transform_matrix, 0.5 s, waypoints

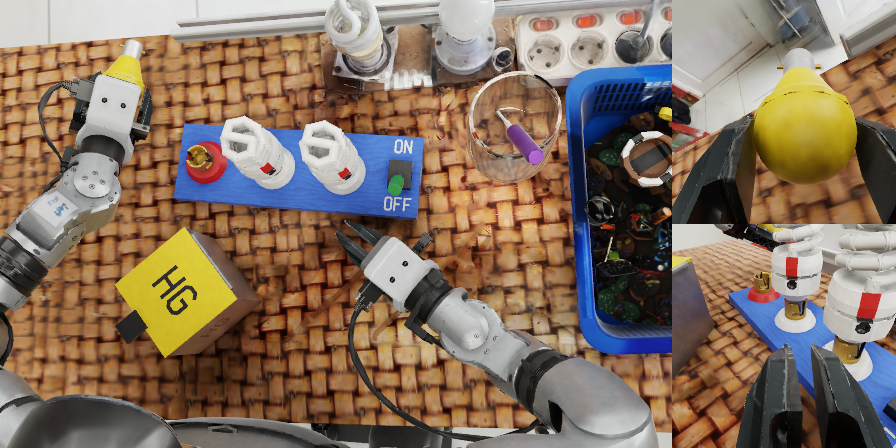R 249 -72 96, 60 78 -18, 79 -61 -1, 9. L 428 219 90, 88 9 -46, -17 -85 -50, 52. Camera 145 -202 853, 15 19 -97, 4 -98 -18
right matrix: 0.117 0.792 0.599 0.249 0.138 -0.610 0.780 -0.072 0.984 -0.009 -0.180 0.096; gripper: 0.009
left matrix: 0.437 -0.169 0.884 0.428 -0.518 -0.851 0.093 0.219 0.736 -0.498 -0.459 0.090; gripper: 0.052

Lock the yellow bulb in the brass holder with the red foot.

right matrix: 0.118 0.792 0.599 0.249 0.138 -0.610 0.780 -0.072 0.983 -0.010 -0.181 0.096; gripper: 0.008
left matrix: 0.226 -0.422 0.878 0.428 -0.815 -0.575 -0.067 0.214 0.533 -0.701 -0.474 0.099; gripper: 0.041
